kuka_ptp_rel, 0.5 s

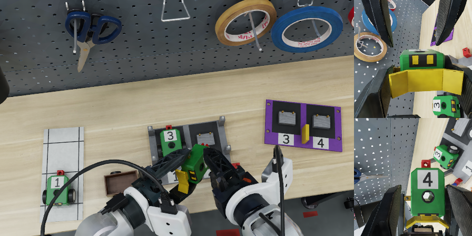R joints -11 -11 38 -36 88 -21 -57, 247 -12 181, 75 34 -57, -54 -18 -82, 49. L joints -11 25 -11 -3 36 -35 -23, 249 22 164, 55 -81 -21, -56 -17 -81, 58. Camera 107 55 787, 35 -3 -94, -10 -100 0

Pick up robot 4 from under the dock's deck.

R: PTP_REL {A1 0.00, A2 0.05, A3 0.00, A4 0.00, A5 0.00, A6 0.00, A7 0.12}
R: GRIP(49.1)
L: PTP_REL {A1 0.00, A2 -0.01, A3 -0.02, A4 -0.10, A5 0.01, A6 0.09, A7 0.01}
L: GRIP(47.4)
